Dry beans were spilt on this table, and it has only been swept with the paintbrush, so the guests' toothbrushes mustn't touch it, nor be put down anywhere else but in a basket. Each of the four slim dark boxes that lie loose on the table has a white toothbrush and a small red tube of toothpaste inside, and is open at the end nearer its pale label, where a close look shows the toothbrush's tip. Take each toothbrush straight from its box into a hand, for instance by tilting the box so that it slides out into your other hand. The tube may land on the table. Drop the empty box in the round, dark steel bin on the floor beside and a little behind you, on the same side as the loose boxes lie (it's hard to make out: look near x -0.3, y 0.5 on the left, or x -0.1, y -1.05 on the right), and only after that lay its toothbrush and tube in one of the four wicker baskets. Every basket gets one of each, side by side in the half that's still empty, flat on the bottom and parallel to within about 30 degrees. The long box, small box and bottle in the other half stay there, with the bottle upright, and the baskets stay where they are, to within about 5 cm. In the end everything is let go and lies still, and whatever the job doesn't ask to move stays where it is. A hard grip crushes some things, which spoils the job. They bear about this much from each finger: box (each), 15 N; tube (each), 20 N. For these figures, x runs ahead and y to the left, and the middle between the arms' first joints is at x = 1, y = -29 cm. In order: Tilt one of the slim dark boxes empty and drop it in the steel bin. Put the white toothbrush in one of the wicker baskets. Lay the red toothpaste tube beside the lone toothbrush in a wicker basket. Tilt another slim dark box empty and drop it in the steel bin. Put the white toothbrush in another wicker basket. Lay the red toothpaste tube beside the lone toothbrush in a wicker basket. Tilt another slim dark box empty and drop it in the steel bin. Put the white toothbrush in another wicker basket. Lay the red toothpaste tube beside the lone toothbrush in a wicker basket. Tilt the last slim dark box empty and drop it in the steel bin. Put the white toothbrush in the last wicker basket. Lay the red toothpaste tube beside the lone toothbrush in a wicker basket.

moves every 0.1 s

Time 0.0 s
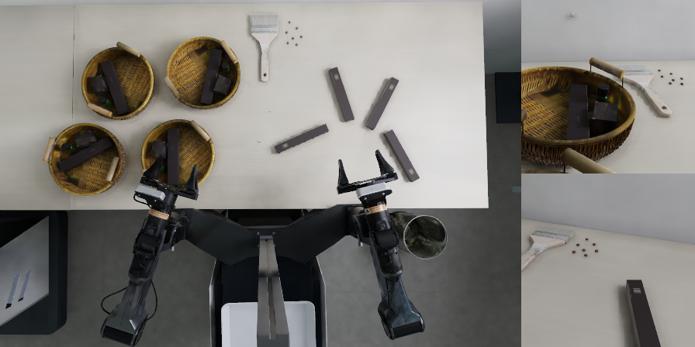C588 R566736272478517596597496523100 L441733267530514594595487472100

R498498501493500503495 L490498503497494501495
R497497503485501506495 L480495507494488502495
R495495505479502508494 L471492508492484503494
R494494506478502509494 L469488508492482503494
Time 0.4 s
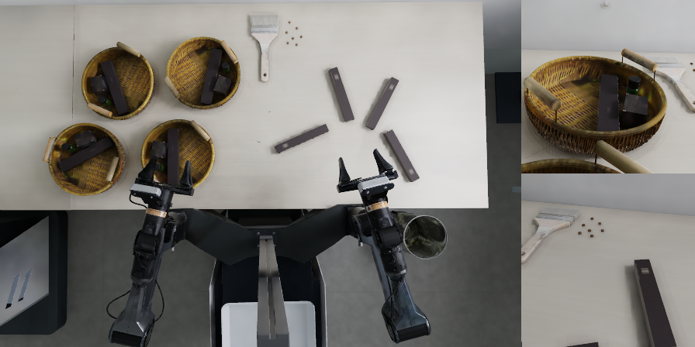C588 R565735273478530593597505522093 L435733269518521596598488485093

R493496507477502508494 L467488506491482503494
R493498509477503508494 L467488505491482502494
R492499510476504507494 L467489503491482501494
R491500511476505507494 L466489502491482501494
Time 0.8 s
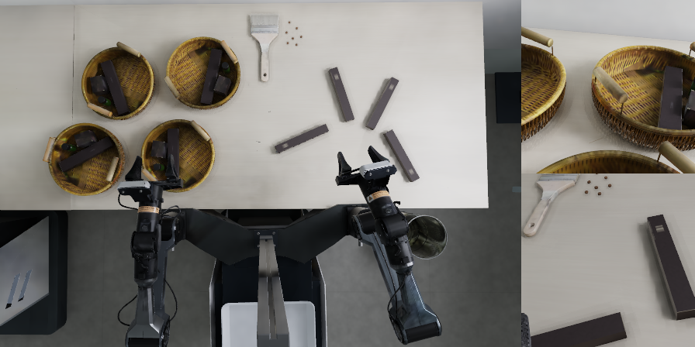C588 R562734275477551583597518516084 L424731270497531595599490506084

R490501511476506507494 L466490500490482500494
R490502512477507506494 L465489499490482499494
R491504513478508506494 L465489496491482499494
R490505513478509506494 L465489495491481498494
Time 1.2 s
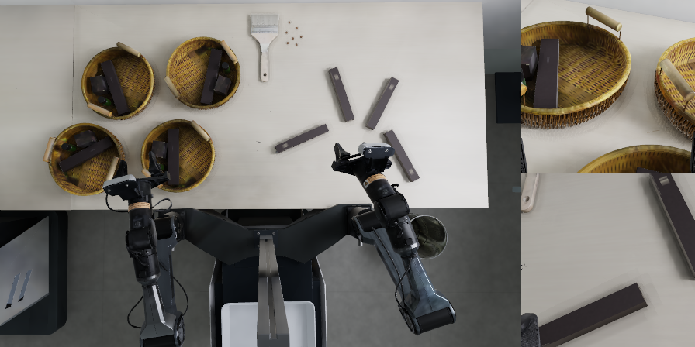C588 R559734279478568570596528502075 L413728269478541588596493528076

R490506513479510506494 L465490492491481497494
R489507512479512506494 L466490491491482497494
R489508512480513506494 L466491489491482497494
R489509512480514506494 L467491487491482496494
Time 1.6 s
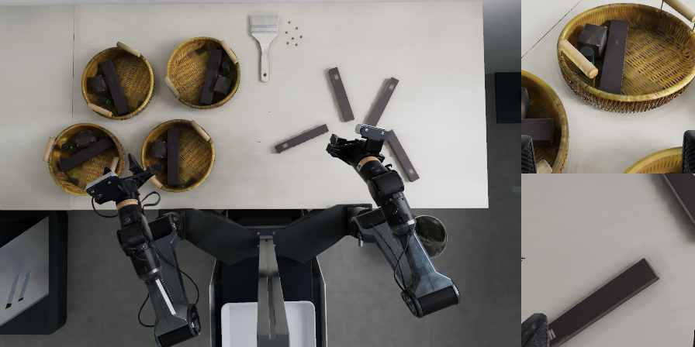C588 R556736284481581555592534482067 L401726266460551576587495549067

R491510512481515506494 L468491486491483496494
R491510511482516506494 L470491485492483495494
R491512510483517505494 L471491483492483495494
R491511510484518505494 L472491481492483494494
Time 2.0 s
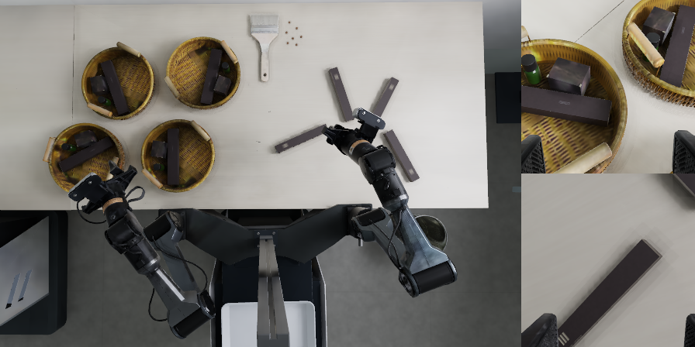C588 R553740288485590541585533459058 L391724260449560561575497566059

R492513510484519504494 L472491479492482494494
R492513509484519503494 L473492478493482494494
R492514509484519503500 L474492476493482493494
R492515508484520502500 L474492474493482493494
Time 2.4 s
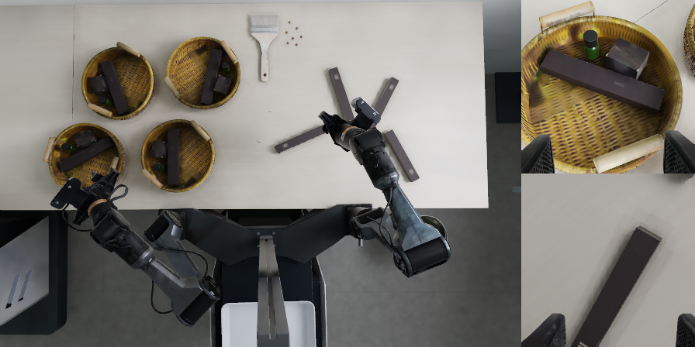C588 R551744292489595529573527437052 L383722252443569544560499580050

R492516508485519501500 L477493473494483493494
R492515506487518500500 L480493476494485494494
R494512504489514500500 L485494482496488495494
R494512503490514499500 L491495490498493497494
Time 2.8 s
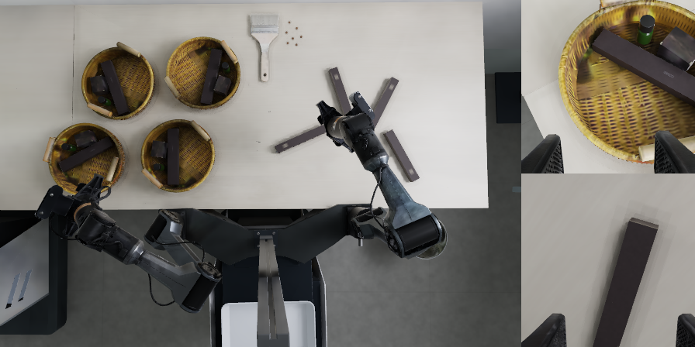C588 R548749295493598519559519421052 L377721245441575531547501588042

R495512503490513499500 L495496496499496499494
R495512503490513499500 L497497499500498499494
R498509501493508499500 L498497500501499500494
R498507500494507499500 L498496501501500500494
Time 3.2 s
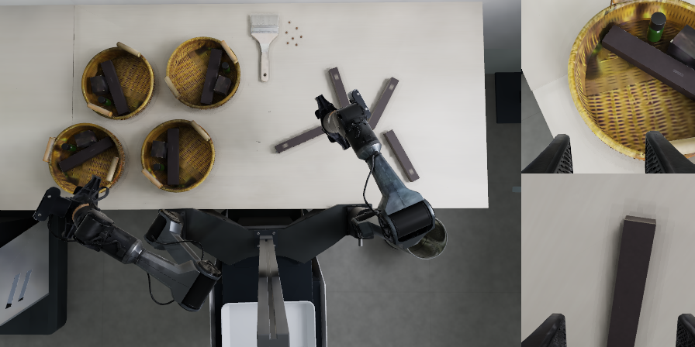C588 R547752297495599512548513413052 L377721243441576528545501589033

R497507500494507499500 L498496501501500500494
R497508500493508498500 L499496502501500500494
R497509500493508498500 L500498502501500500494
R497509500493508498500 L500500501500500499494
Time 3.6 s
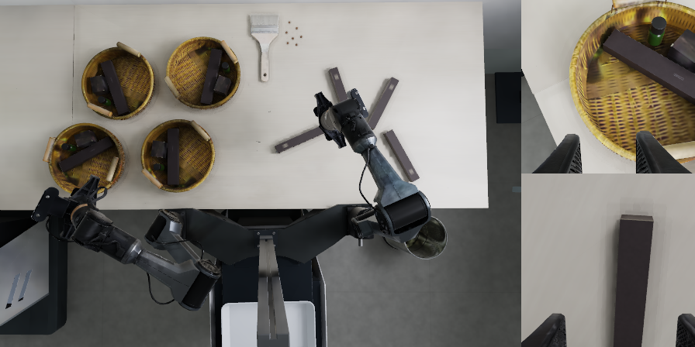C588 R546754298497600507541508409052 L376720243441575528545501589025

R497507499495505499500 L500500501500500499494
R498504498496503499500 L500500501500500500494
R499502497 L501500501500500500494
R500501497 L500500500500500500494
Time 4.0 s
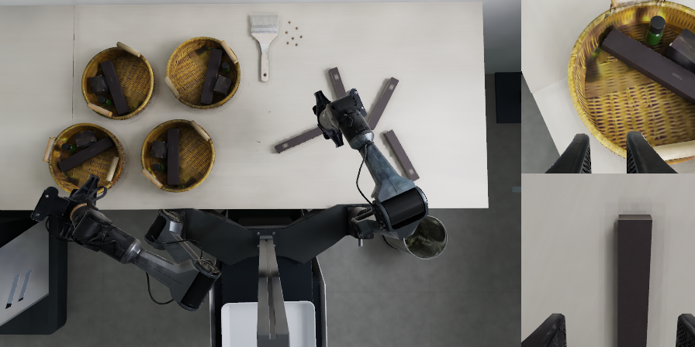C588 R546755298498600505538505408052 L376720244441576529545501590017

R500501497 L500500499500500500494
R500501497 L500500499500500500494
R500501497 L500500500500500500495
R500501498 L500500500500500500495
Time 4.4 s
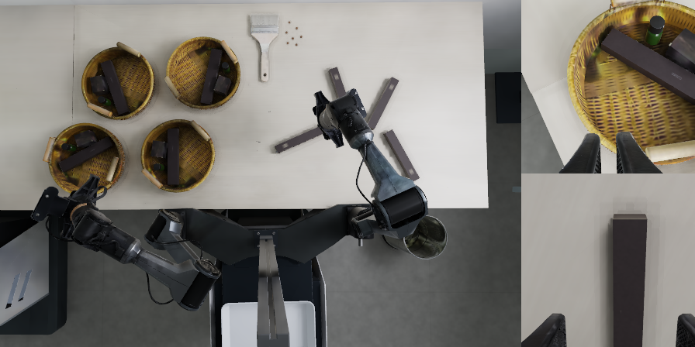C588 R546756297499600504538504407052 L376720244441576529545501589007

L500500500500500500495
L500500500500500500495
hold
hold
R498512500 L503501514499508500500
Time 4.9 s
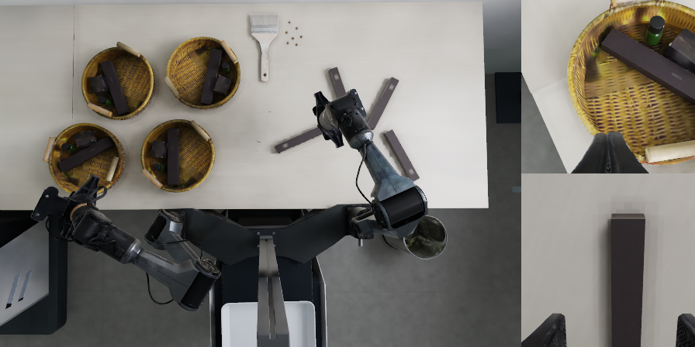C588 R546756297499600503538503407052 L376720244441576529545501589000

R496524500499499500500 L505503529498515499507
R495534499 L509504540498521499500
R495537499499499500500 L510503544498522499500
R496526500 L506500531500516500500
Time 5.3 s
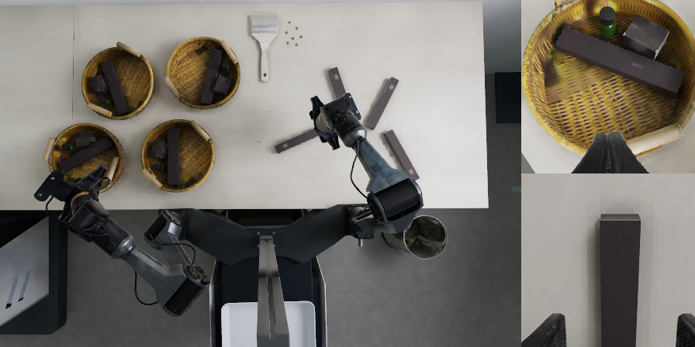C588 R545765296500600499539500408052 L379722255451579537562502578000

R497523499 L506499528500514501500
R497521499501500500500 L507499527500513501500
R498522499 L508499527500513501500
R498518499 L506499521501510501500
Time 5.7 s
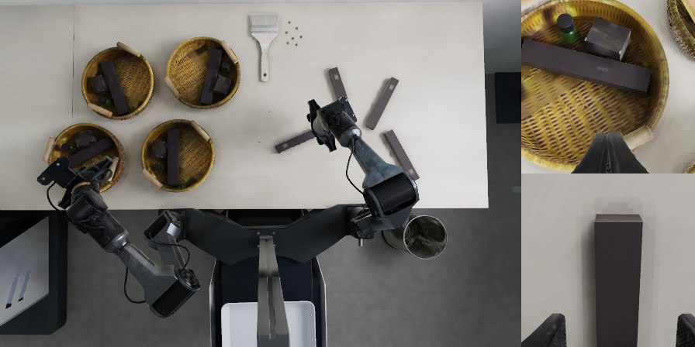C588 R544772295500600499539499408052 L382723262457580542572503569000

R499516500 L503498514501506501500
R499514501 L500497508501503501500
R500514501 L499497506
R500512501 L499497504
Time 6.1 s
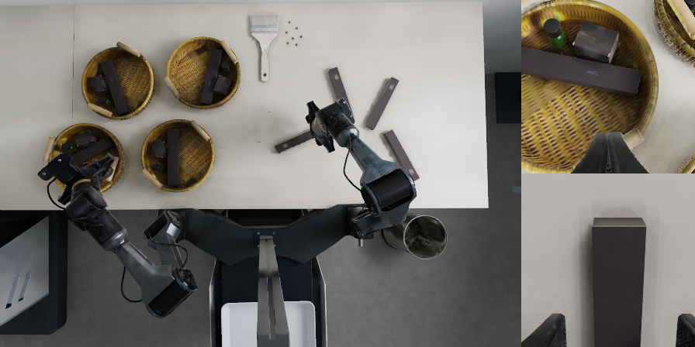C588 R544776295500600499539499408052 L382723264458580543574503567000

R500512501 L499498504
R500511501 L499498504
R500512500 L499498503
R500509500 L499498502
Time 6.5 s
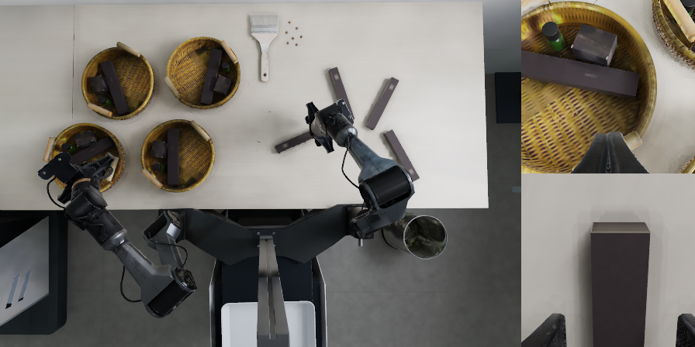C588 R544779295500600499539499408052 L382723264458580544575503566000

R500506500 L499498501
R500503501
R500502500
R500502500
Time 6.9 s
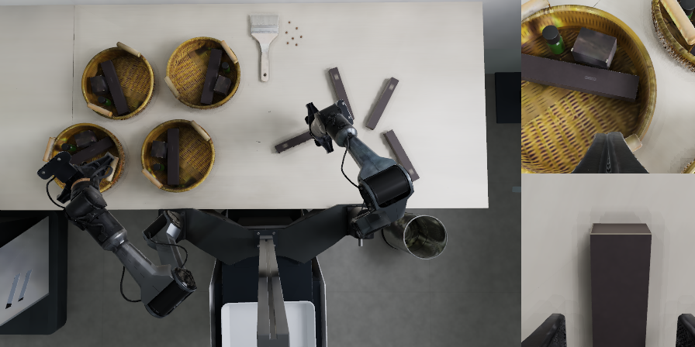C588 R544779295500600499539499408052 L382722265458579544575503566000

R500502500
hold
hold
hold
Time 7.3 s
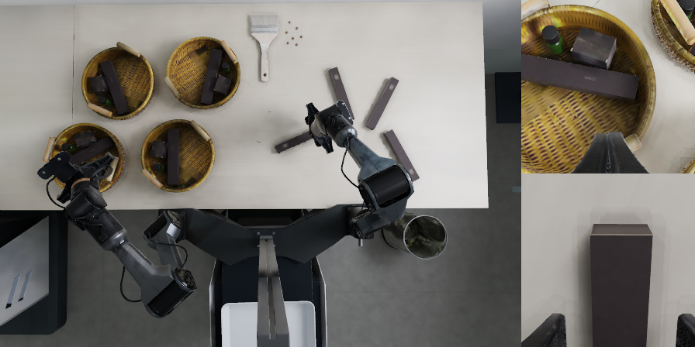C588 R544780295500600500539500408052 L382722265458579544575503566000

hold
R500507500499500500495 L507502513499507500500
R500514500499500500495 L514504526499514500500
R500515500499500500494 L522506535498520499500
R501513501500500500494 L525506536498521499500
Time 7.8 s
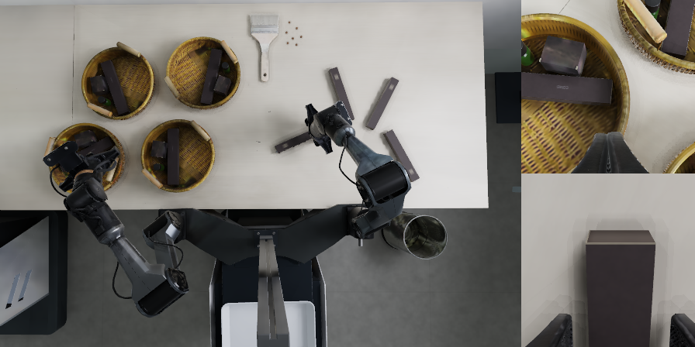C588 R544783295500600499539499408044 L386724272466581548584503554000

R500507501500500500494 L527506535498521499500
R500503501500500500494 L529507534498521500500
R500501500500500500494 L531506533499520500500
R500501500500500500494 L532506532498520500500
